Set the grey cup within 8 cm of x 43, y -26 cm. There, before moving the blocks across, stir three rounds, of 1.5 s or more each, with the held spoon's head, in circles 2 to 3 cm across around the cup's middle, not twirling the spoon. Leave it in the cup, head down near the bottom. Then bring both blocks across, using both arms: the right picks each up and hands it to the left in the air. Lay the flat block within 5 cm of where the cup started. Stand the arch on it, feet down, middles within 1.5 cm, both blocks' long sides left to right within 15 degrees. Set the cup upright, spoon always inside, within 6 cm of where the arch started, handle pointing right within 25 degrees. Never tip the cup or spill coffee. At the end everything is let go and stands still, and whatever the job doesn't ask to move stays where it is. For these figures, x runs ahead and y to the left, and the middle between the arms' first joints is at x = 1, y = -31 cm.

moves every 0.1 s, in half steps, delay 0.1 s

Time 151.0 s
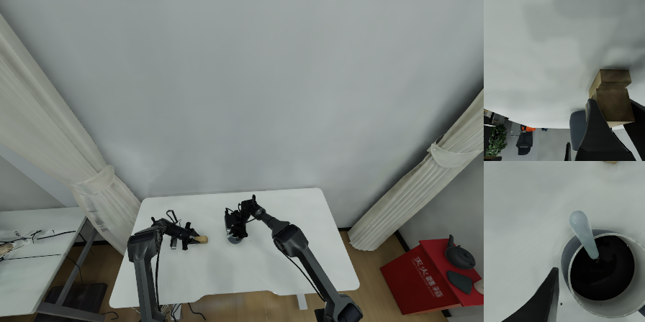C547 R485760365469594488467501594099 L435770357563577502493503600028

R496518498 L501504514
R494506500 L501504514
R494502498 L501504514
R494500500 L501504514
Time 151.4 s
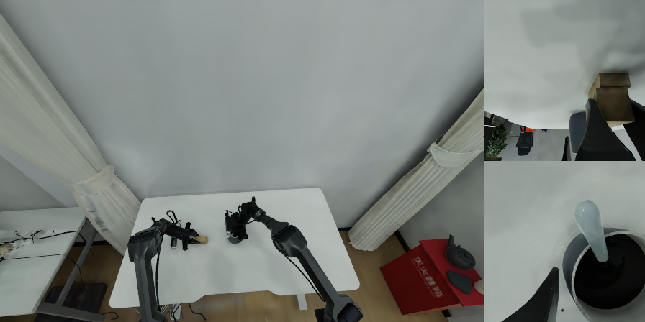C547 R485763365469594488467501594099 L435771357563577502493503600028

R494498500 L503504512504500502524
R494498498 L501502512506500502524
R496498498 L501500512506500502518
L503502512
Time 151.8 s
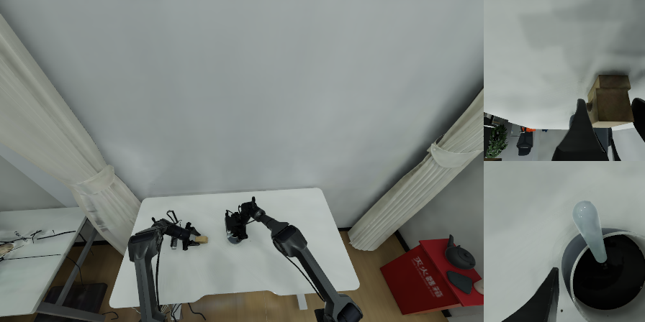C547 R485763365469594488467501594099 L435771358563577502493502600049

L501502512
L501500510
L502500506
R498500500500498500473 L492484503
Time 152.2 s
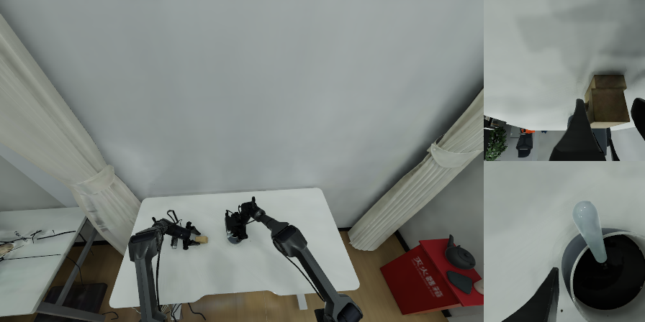C547 R485763365469594488467501594099 L435771359563578504493501600051

R498500500500498500473 L482466501
R500500500500500500485 L468442498500498500500
R500500500500500500485 L458422493500498500500
R500500500500500500485 L465438487
